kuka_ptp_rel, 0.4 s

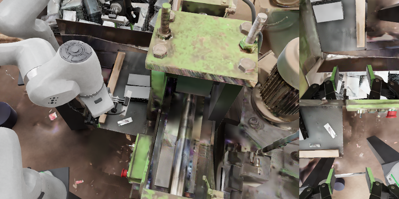R joints 10 -44 34 -166 29 123 37, 230 -101 202, -1 1 -100, -31 -95 -1, 63. L joints -30 -34 28 -158 19 126 91, 352 284 224, 1 0 -100, -95 32 -1, 59. Camera 347 -490 974, 7 48 -87, 99 -14 0

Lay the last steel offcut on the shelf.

R: PTP_REL {A1 -2.09, A2 11.24, A3 6.29, A4 1.25, A5 0.50, A6 10.66, A7 3.31}
R: GRIP(22.5)
L: GRIP(59.9)
